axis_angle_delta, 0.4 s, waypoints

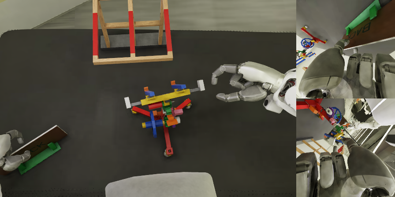R 462 -147 250, -25 83 -50, -96 -27 3, 29, tips -50 -72 197, -46 -107 197, -28 -73 100, -8 -77 94, 10 -85 84. L 308 410 123, 15 -22 -96, 80 59 -1, 27, tips -49 75 194, -48 111 192, -28 77 99, -7 79 94, 11 85 83. Camera 170 35 1015, 32 1 -95, 2 -100 0

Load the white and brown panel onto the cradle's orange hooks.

right position: 0.0 0.0 0.1; rotation: -0.23 -0.11 -0.97 0.8; gripper: 3.2; thumb: 0.0 -0.1 0.0; index: 0.0 0.1 0.0; middle: 0.0 0.0 0.0
left position: 0.1 -0.1 -0.2; rotation: 0.11 0.99 -0.04 0.5; gripper: 1.0; thumb: 0.5 0.8 -0.4; index: 0.3 -0.9 -0.4; middle: 0.0 0.0 0.0; ring: 0.0 0.0 0.0
